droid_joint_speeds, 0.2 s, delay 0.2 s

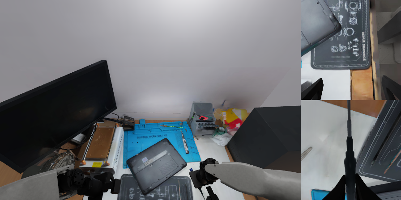R joints -43 -54 90 106 68 35 53, 391 -183 69, 8 1 -100, -27 96 -1, 14. L joints 33 76 -79 -120 18 21 34, 310 207 167, 0 -50 -87, -100 1 0, 81. Torso joints -176. Base. Camera 157 61 875, 71 -1 -71, 0 -100 2

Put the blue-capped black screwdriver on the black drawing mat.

[0.17, 0.20, -0.10, 0.02, -0.36, -0.66, 0.45, 0.91, 0.00, 0.00, 0.00, 0.00, 0.00, 0.00, 0.00, 0.09, 0.000, 0.000, 0.000, 0.00]
